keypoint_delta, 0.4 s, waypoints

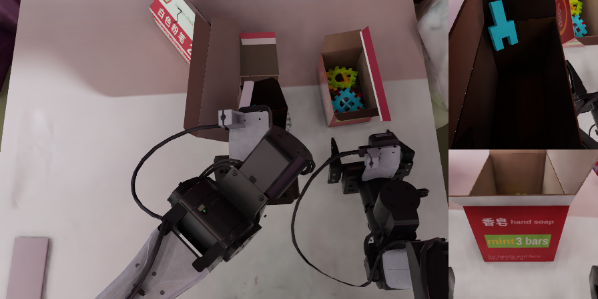R 175 818 225, -12 33 94, 99 0 12, 98. L -4 662 150, 17 86 48, 98 -20 1, 65. Camera 873, -9 96 25, 100 10 0

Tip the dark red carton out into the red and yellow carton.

R500500500500500500500500500 L484519495499489513510476537
